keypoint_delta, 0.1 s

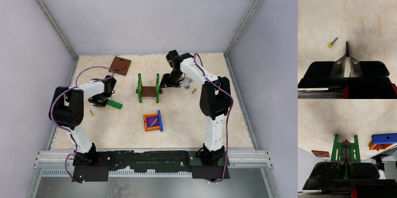R 56 752 495, -26 96 0, 0 0 -100, 0. L -335 839 424, -64 77 8, 15 2 99, 11. Camera 862, -2 88 48, 100 3 0

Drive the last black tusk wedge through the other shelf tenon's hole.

R500500500 L501466501498500492502502514
